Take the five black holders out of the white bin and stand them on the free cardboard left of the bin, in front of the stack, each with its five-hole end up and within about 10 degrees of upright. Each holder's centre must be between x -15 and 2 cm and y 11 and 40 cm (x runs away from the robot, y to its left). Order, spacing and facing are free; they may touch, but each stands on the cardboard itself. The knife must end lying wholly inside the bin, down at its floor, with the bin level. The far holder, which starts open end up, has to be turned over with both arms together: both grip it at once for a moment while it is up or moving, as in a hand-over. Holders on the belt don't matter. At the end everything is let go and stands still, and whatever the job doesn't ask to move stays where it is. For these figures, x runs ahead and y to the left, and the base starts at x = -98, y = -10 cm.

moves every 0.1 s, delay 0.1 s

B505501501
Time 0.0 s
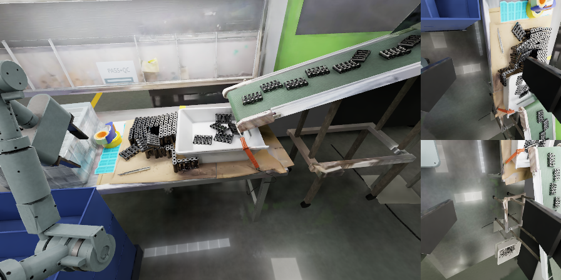C542 R597536313502592540500460592088e666513272 L399607363502592540500460592088e421609294 E500542

R498498501 L501502499 B510501503
R498498501 L501502499 B515501506
B518502506
B519502507
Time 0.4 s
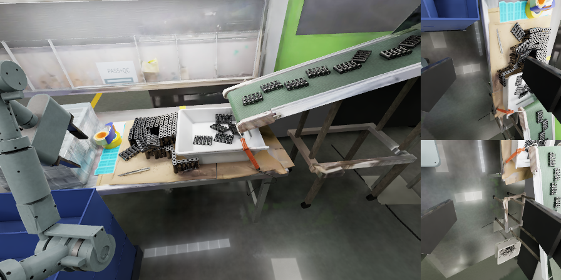C542 R595539310502592539501461592088e664515268 L397609360502592540500460592088e419611291 E500542

B519503507
B519503507
B520503508
B520503508
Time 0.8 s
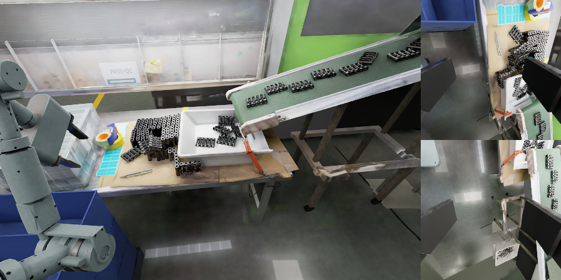C542 R595539312502592539500461592088e664516270 L397610360502592540499460592088e419612291 E500542

B520502508
B520502507
B520502507
B519502507
